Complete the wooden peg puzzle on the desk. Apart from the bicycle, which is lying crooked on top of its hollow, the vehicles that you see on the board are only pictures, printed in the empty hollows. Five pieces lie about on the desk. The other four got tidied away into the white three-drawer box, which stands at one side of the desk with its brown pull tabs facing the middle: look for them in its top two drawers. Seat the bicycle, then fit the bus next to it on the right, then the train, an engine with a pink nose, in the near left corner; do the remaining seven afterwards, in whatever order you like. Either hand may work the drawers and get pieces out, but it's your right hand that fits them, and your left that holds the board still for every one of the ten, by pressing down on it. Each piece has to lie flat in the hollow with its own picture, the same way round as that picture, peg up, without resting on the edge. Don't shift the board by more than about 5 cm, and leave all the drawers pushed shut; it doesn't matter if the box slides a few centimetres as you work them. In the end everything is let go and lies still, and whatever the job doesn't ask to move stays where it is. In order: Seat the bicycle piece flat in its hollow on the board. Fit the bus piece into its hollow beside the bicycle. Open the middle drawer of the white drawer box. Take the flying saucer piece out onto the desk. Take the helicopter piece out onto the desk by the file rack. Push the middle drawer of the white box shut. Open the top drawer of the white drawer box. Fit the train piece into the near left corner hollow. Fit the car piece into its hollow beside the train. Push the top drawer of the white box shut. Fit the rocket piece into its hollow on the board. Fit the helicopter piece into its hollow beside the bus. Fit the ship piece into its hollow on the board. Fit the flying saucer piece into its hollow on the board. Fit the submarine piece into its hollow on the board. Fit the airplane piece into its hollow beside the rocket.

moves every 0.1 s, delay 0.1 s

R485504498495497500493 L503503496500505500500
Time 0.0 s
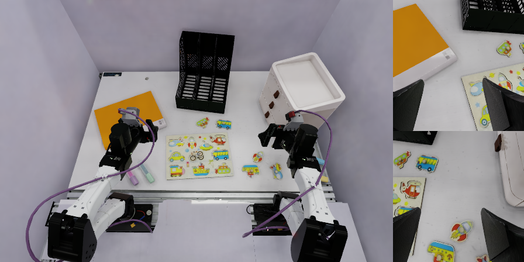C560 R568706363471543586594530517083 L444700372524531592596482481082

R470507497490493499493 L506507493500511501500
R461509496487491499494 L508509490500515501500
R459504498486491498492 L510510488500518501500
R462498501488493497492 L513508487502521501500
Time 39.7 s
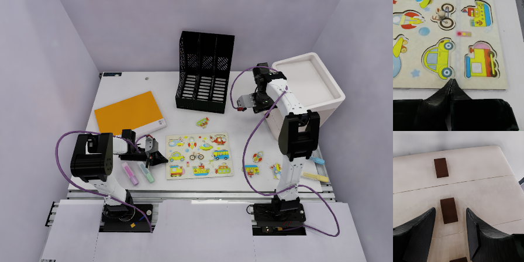C560 R578711402518595524479479596041 L463736346596529505508489401000

R501515499497498499500 L496511495497500506500
R501515498497499499460 L495511496497499507500
R501514497497499499460 L495511495497499507500
R501513498497499499473 L495511495497499506500
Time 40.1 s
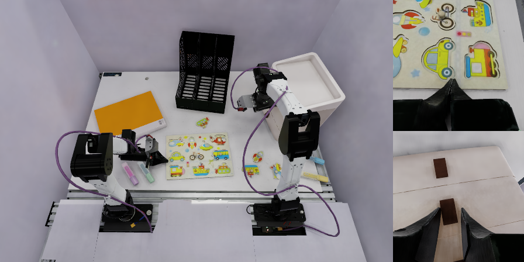C560 R579712402518595524478480595025 L463736346596529505508489401000

R501512499498499500477 L496510496497500506500
R501512499498500500477 L496510496497500506500
R500512499498500500477 L496510495497500506500
R492512498 L495510496497499506500
R483513496 L495511496497499506500
R470513493 L496511495497500506500
R458512491 L496511495497500506500
R460512491 L496511495497500506500
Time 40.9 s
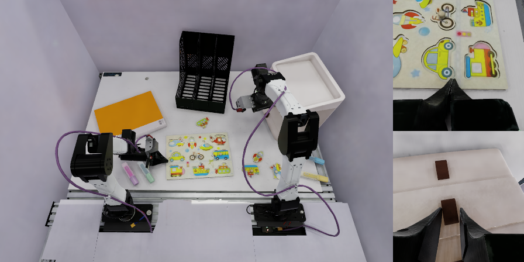C560 R576712402518595524477480595024 L463736346596529505508489401000

R458512490 L495511496497499507500
R459511491 L495511496497499507500
R466511492498503500490 L495511496497499506500
R461510491498503501490 L496510496497500506500
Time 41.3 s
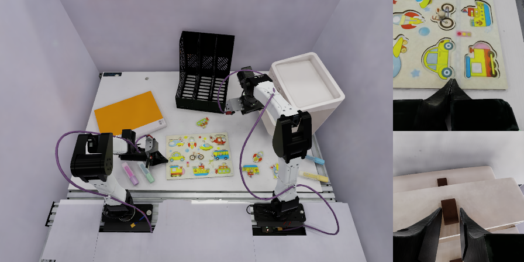C560 R565712400518595525475480595023 L463736346596529505508489401000

R459510491498503501490 L496510496497500506500
R465509492497504501490 L496510495497500506500
R460509491497504501490 L495510496497499506500
R458508490497504501490 L495511496497499506500
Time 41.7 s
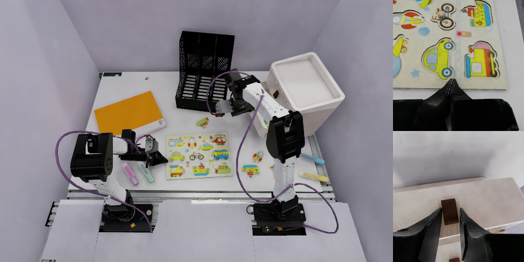C560 R553713398518595525475480595023 L463736346596529505508489401000

R464508491498504501490 L495511495497499506500
R475508493498504501490 L496511495497500506500
R488507496499503501490 L496511495497500506500
R495507498499504501518 L496511495497500506500
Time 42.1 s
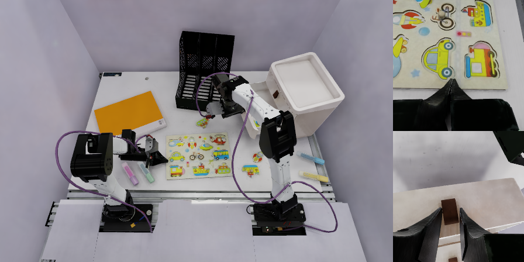C560 R544713396518595524474480595023 L463736346596529505508489401000

R495507498499504501518 L495511495497499507500
R495507498499504501517 L495511495497499507500
R496506499499503500500 L495511495497500507500
R496505499 L496510496497500506500
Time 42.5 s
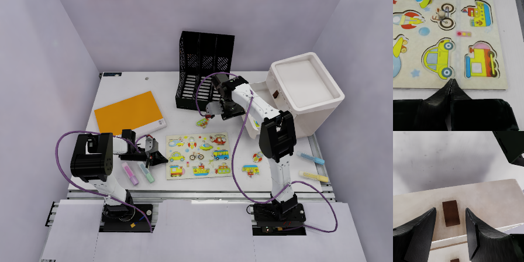C560 R543714395517596524477481595040 L463736346596529505508489401000

R497502500 L496510495497500506500
R498498500 L496510496497499506500
R494490499 L495510496497499506500
R490486497 L495510496497499506500
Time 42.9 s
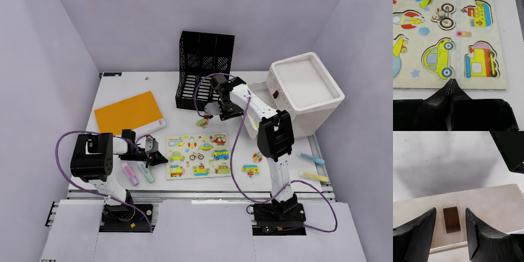C560 R542715395517596523478481596040 L463736346596529505508489401000

R491478496499506504500 L495510496497500506500
R495474494498513507500 L496510495497500506500
R502471493498519511500 L496511495497500506500
R505471491497522512500 L496511496497500506500
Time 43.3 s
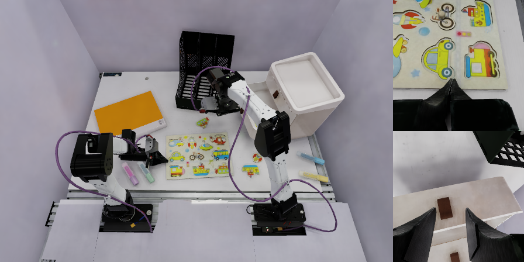C560 R537709396514596525482477596040 L463736346596529505508489401000

R510478489496523513500 L496511495497499506500
R515485491496524514500 L495511495497499506500
R519494493496525514500 L495511496497499507500
R519496496497525514500 L495511496497500507500
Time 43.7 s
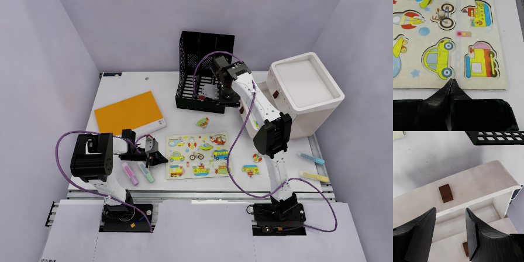C560 R537699396505597524507475597040 L463736346596529505508489401000

R517494500499525515500 L496511495497500506500
R515491503501524515500 L496510496497500506500
R515490504502524515507 L496510496497499506500
R514487506503525515507 L495510496497499506500
